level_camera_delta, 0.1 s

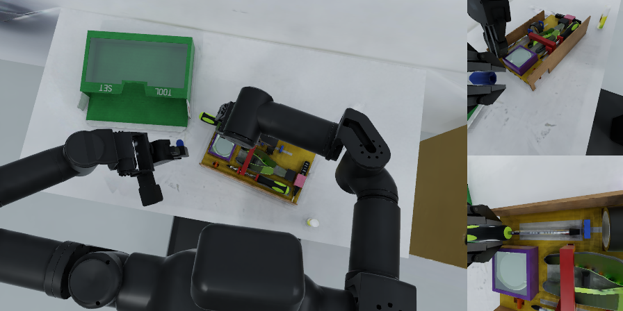R -36 1121 245, -25 96 13, -39 3 -92, 23. L -150 1057 150, 51 85 12, -83 53 -19, 20. Camera 1191, 0 99 14, 100 0 0

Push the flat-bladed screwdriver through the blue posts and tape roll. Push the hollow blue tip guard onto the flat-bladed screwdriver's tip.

R512502498500500498478 L500500500500500500480
